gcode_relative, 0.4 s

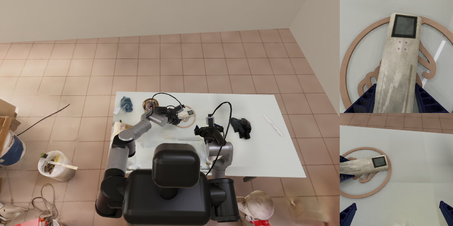R 445 -229 155, 81 10 -58, 13 -99 1, 103. L 574 -74 19, 44 -56 -70, -85 -50 -14, 50. Camera -109 4 1286, 49 -1 -87, 1 -100 2

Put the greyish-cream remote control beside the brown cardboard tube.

T2 G91 G1 X-4.5 Y1.6 Z7.3 A0.0 B0.1 C-0.1 S9.7
